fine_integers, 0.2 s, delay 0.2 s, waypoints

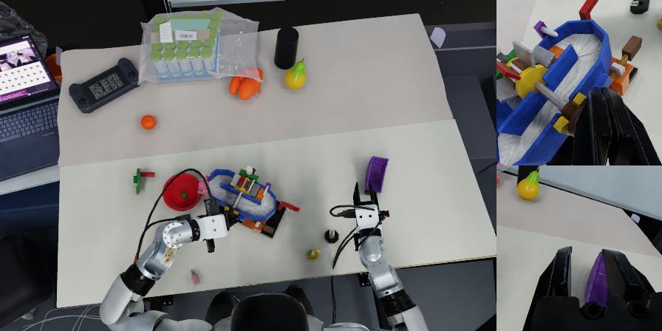R 346 -252 128, 99 -3 -10, 1 -95 32, 24. L 267 68 131, 32 -80 -51, -94 -19 -30, 0. Camera 64 33 1021, 36 0 -93, -1 -100 -1
34561,-25226,12751,21475,3264,19249,2362,26714,6804,13068,17376,-16857,12664,0

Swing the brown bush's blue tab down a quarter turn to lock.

34549,-25271,12764,21522,3259,19303,2374,26481,6289,12260,17299,-16806,12677,0
